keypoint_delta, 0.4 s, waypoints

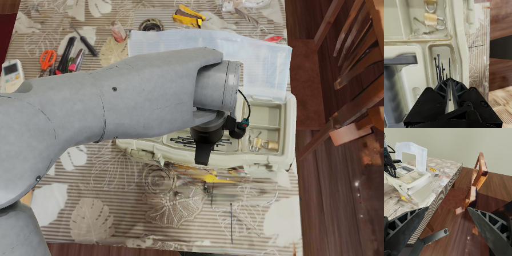R 408 592 86, -29 56 78, 93 -3 37, 78. L -17 697 198, -2 99 -11, -17 -11 -98, 2. Camera 859, -6 94 33, 100 6 0

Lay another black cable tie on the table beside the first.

L499449490502504522501500514
